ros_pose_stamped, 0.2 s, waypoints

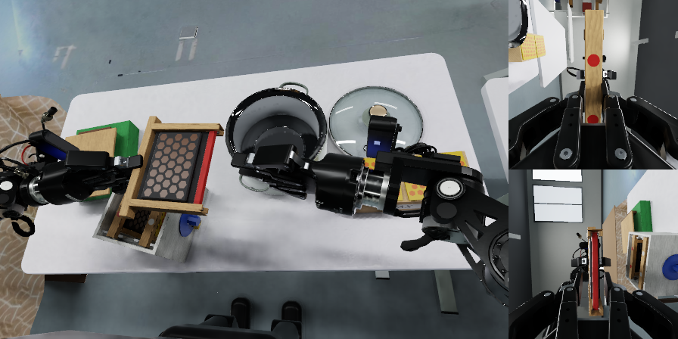R 336 -92 338, 22 97 -12, -1 -12 -99, 30. L 339 91 320, 21 -97 7, 0 7 100, 21. Camera 166 -195 726, 38 20 -90, 10 -98 -18
right_pose: {position: {x: 0.3363, y: -0.0916, z: 0.3379}, orientation: {x: -0.743, y: 0.077, z: -0.080, w: 0.660}}
right_gripper: {position: 0.0303}
left_pose: {position: {x: 0.3390, y: 0.0907, z: 0.3197}, orientation: {x: 0.679, y: 0.078, z: 0.074, w: 0.726}}
left_gripper: {position: 0.0208}

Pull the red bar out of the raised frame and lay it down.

right_pose: {position: {x: 0.3359, y: -0.0811, z: 0.3347}, orientation: {x: -0.743, y: 0.077, z: -0.080, w: 0.660}}
right_gripper: {position: 0.0300}
left_pose: {position: {x: 0.3383, y: 0.0902, z: 0.3185}, orientation: {x: 0.674, y: 0.082, z: 0.070, w: 0.731}}
left_gripper: {position: 0.0000}
